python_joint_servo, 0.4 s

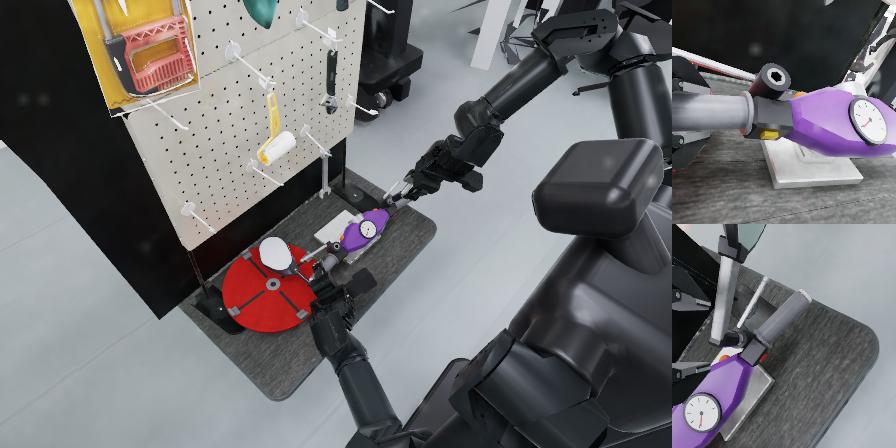R joints -124 -34 153 -115 60 -19 31, 476 -216 233, 50 0 -86, -53 79 -31, 44. L joints -7 23 -30 -83 -44 -4 -17, 522 84 94, 73 -53 -43, -57 -13 -81, 29. Camera 82 490 1069, 42 -45 -79, -72 -69 0
right.servo_j([-2.159, -0.595, 2.665, -2.006, 1.041, -0.333, 0.534])
right.gripper.move(0.044)
left.servo_j([-0.116, 0.396, -0.519, -1.451, -0.761, -0.078, -0.304])
left.gripper.move(0.029)

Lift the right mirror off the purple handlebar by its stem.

right.servo_j([-1.983, -0.874, 2.494, -2.086, 0.565, 0.132, 0.760])
left.gripper.move(0.000)
